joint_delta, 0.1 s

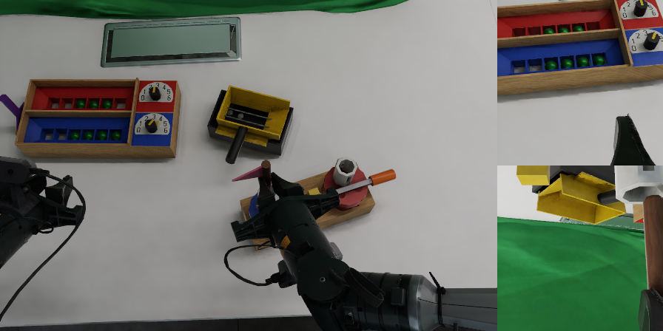R joints 74 84 -53 -70 52 -79, 233 -1 208, 81 26 -53, -30 95 1, 11. L joints 30 49 -37 -39 48 55, 249 309 215, 73 -13 -67, -18 -98 -1, 33. Camera -13 15 858, 39 2 -92, -4 -100 -4

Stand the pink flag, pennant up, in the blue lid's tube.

R501499514470506521489 L500500500500500500501
